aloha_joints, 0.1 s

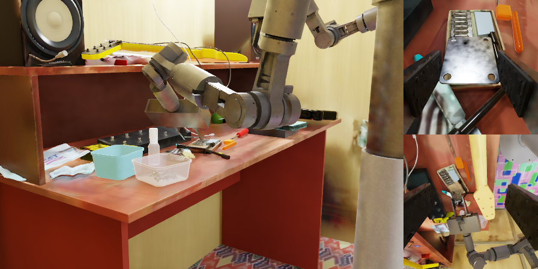R joints 162 -86 -102 -80 56 134 136, 477 -160 340, 1 40 -92, -100 0 -1, 66. L joints -103 -91 107 -92 -46 73 54, 545 142 57, 24 -76 -60, -95 -31 2, 50. Camera -222 1051 285, 62 -77 -19, -78 -63 0
[-1.800, -1.584, 1.869, -1.602, -0.805, 1.280, 0.950, 0.53, 2.821, -1.497, -1.789, -1.391, 0.981, 2.340, 2.380, 0.71]

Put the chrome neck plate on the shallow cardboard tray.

[-1.803, -1.585, 1.868, -1.582, -0.815, 1.269, 0.971, 0.08, 2.821, -1.497, -1.789, -1.391, 0.981, 2.340, 2.380, 0.70]
